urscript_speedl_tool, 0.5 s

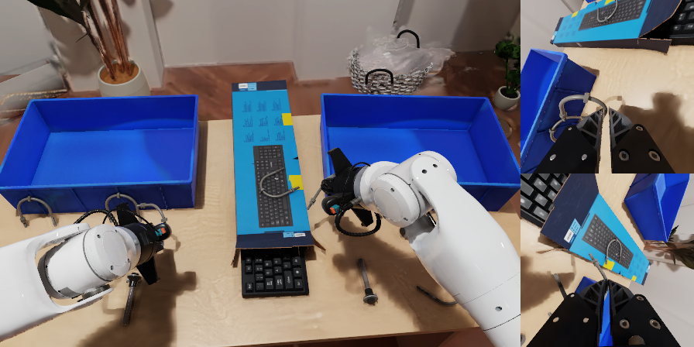R 133 660 494, -35 75 56, -44 -66 61, 6. L -201 718 415, 17 77 62, 41 51 -75, 5. Camera 796, 0 78 62, 100 0 0

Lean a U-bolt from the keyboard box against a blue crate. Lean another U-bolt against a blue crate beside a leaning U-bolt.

speedl(in_tool([-0.034, -0.034, -0.008, -0.06, -0.11, -0.35]), a=5) # right
rq_move(255) # right
speedl(in_tool([0.028, -0.018, 0.020, 0.06, 0.01, -0.73]), a=5) # left
rq_move(255) # left
